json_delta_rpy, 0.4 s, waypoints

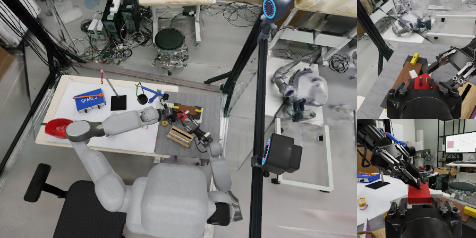R 510 -42 142, 69 70 -19, 71 -70 -3, 52. L 525 -30 174, 37 -61 -70, -92 -33 -20, 27. Camera 62 -32 1294, 36 2 -93, 10 -99 1

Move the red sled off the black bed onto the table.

{"right": {"grip": 0.12}, "left": {"position": {"x": -1.3, "y": -1.2, "z": 8.7}, "rotation": {"roll": -0.1, "pitch": 0.5, "yaw": 0.1}, "grip": 0.31}}
